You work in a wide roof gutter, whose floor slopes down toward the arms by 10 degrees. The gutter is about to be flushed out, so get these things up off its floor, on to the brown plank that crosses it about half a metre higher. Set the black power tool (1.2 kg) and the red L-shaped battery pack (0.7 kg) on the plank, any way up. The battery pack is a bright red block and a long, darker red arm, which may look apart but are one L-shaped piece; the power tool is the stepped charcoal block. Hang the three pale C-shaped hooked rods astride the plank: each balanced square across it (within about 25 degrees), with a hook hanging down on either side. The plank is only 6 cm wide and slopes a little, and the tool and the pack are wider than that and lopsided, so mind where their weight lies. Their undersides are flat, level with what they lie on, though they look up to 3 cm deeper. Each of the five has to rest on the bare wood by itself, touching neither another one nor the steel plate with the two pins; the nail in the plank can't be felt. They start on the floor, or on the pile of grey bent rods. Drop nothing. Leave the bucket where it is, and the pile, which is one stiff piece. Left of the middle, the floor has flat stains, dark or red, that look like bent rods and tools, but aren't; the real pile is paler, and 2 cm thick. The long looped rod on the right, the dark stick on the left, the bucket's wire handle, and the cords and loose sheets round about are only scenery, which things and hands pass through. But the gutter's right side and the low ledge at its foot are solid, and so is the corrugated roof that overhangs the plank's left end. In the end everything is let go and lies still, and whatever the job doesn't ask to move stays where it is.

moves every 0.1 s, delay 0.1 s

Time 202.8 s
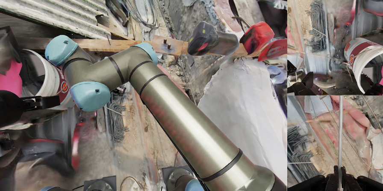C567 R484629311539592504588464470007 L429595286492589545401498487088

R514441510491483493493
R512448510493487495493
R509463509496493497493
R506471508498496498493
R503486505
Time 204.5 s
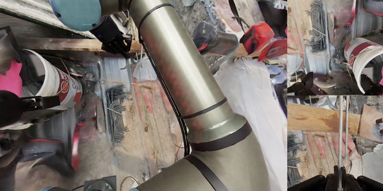C567 R492605343546589503589455491007 L429595286492589545401498487088

R507528536
R506527525
R504520511
R503516505
R501507501
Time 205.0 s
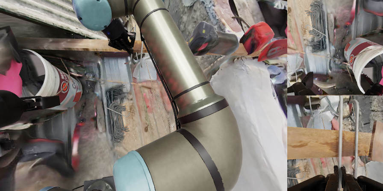C567 R494616354546589503589455491007 L429595286492589545401498487088

R501503500
hold
hold
hold
R495490499500500500529
R490482499500501500529
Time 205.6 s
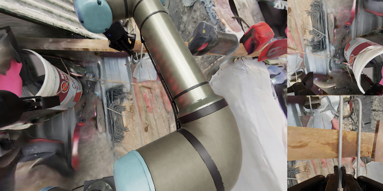C567 R494616354546589503589455491007 L429595286492589545401498487088

R475488493502504502529
R465502487504507503516
R450518478507513505500
R444526474510517507500
R440539470513524510500
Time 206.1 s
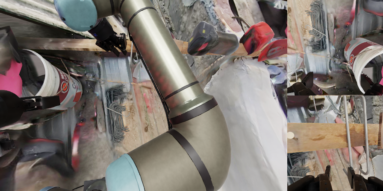C567 R478617348541591504589461475036 L429595286492589545401498487088

R443544469514528511500
R452551471515533513500
R460556472514534513500
R472561475514535514500
R478562477512535514500
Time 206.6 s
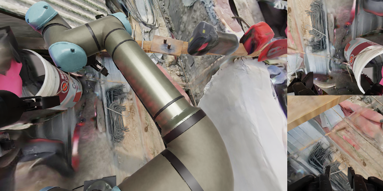C567 R457640335526596509569488429036 L429595286492589545401498487088

R487565480511536515500
R491565481509536515500
R494567482508536515500
R496568483507537515500
R495572482506536515500
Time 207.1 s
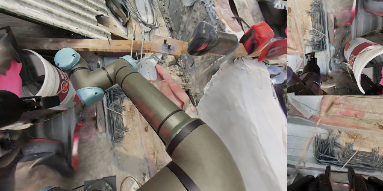C567 R453670327509599513519511403036 L429595286492589545401498487088

R493575481504536515500
R492574482502531513500
R492570483501527511500
R493561485501520507500
R493554486500516505500
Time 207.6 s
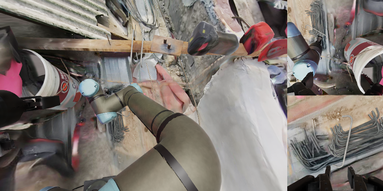C567 R450701320497599517470515406036 L429595286492589545401498487088

R495540491500510503500
R497531493499506502500
R498516496
R499508497
R499501499
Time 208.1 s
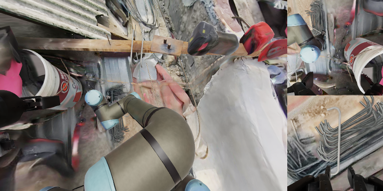C567 R449713318496599517461514409036 L429595286492589545401498487088

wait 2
R499511501
R499520503
R499534506
R499539507
R499540508
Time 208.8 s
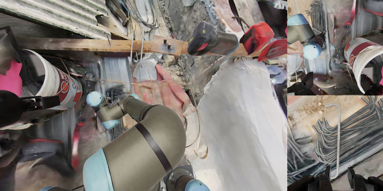C567 R448723319496599516461514409036 L429595286492589545401498487088

R499534507
R500524505
R500516503
R500507502
R500503502
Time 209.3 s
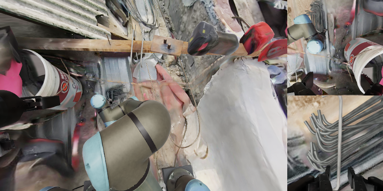C567 R448734320496599516461514409036 L429595286492589545401498487088

hold
hold
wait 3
R500500500500501500464
R500500500500501500464
R500499500500501500467
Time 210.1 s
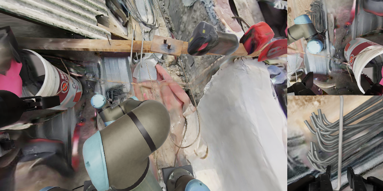C567 R448734321496599516460514409017 L429595286492589545401498487088

R500499500500500500483
R501487498500500500493
R501476496500499500493
R507456494501493499494
R512447493501487498494
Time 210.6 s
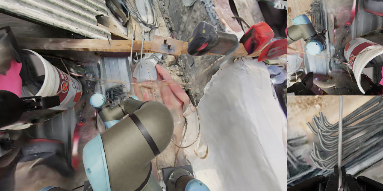C567 R449727320496599516462514408007 L429595286492589545401498487088

R519434493501478496494
R522429494501473495494
R523427493500467492494
R523428493500464490494
R522432493498463487494
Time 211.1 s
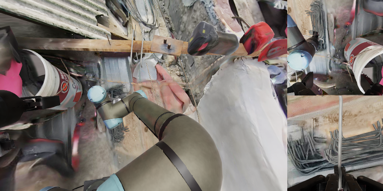C567 R458697316499599515506515401007 L429595286492589545401498487088

R520433496498463487494
R517436497496464486494
R516437497495464485494
R515437497493464485494
R514437497492464485494
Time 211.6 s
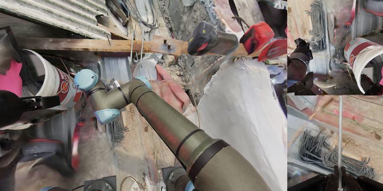C567 R466668315514598512561501421007 L429595286492589545401498487088

R513435498490465485494
R512434498489465485494
R513429499488467485494
R514426499487468486494
R513426500488473487494
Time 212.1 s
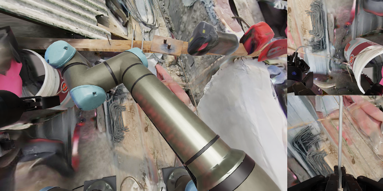C567 R473638314532595506589472465007 L429595286492589545401498487088

R512431501488477489494
R510441503492485492494
R508447504494491494494
R506462506498497496494
R504471508499499497494
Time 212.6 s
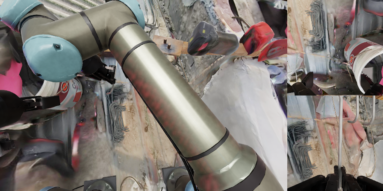C567 R477611315542591503590458491007 L429595286492589545401498487088

R502487506
R501494503
hold
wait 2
R501496511
R501493522
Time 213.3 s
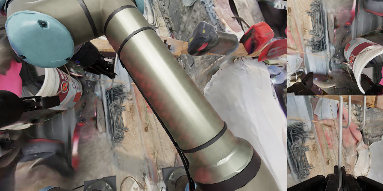C567 R477608317543590503590457491007 L429595286492589545401498487088

R502489540
R503489550
R505496559
R506505560
R507518555
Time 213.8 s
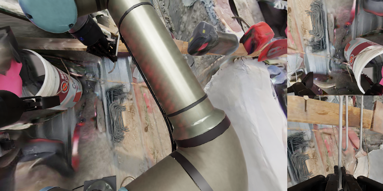C567 R479605339543590503590457491007 L429595286492589545401498487088

R508525550
R507529535
R506528525
R503521511
R502516505
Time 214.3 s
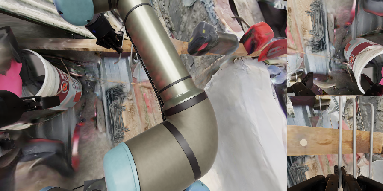C567 R482616355543590503590457491007 L429595286492589545401498487088

R501507500
R501503500
hold
hold
hold
R495487499500500501530
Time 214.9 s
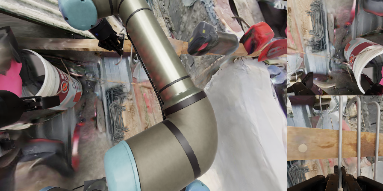C567 R482618355543590503590457491007 L429595286492589545401498487088

R489476498500500501530
R486460486499500505529
R487455474499500509516
R492452464499500512500
R495454464500500512500
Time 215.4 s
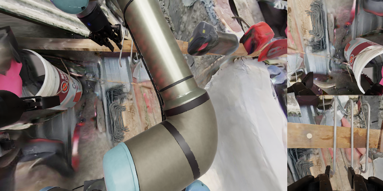C567 R478602348535594502593466491036 L429595286492589545401498487088

R499467470499500509500
R499476476499500506500
R500489487
R500496494
hold
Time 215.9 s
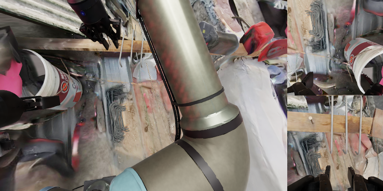C567 R477592339526596501596474491036 L429595286492589545401498487088

hold
hold
hold
hold
hold
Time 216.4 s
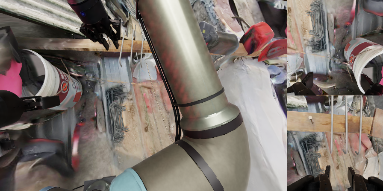C567 R477592339526596501596474491036 L429595286492589545401498487088

hold
hold
hold
hold
hold
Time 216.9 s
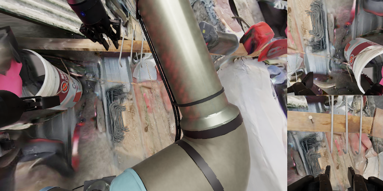C567 R477592338526596501596474491036 L429595286492589545401498487088

hold
hold
hold
hold
hold
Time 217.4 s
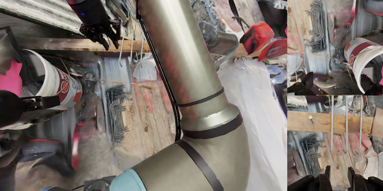C567 R477592338526596501596474491036 L429595286492589545401498487088

done
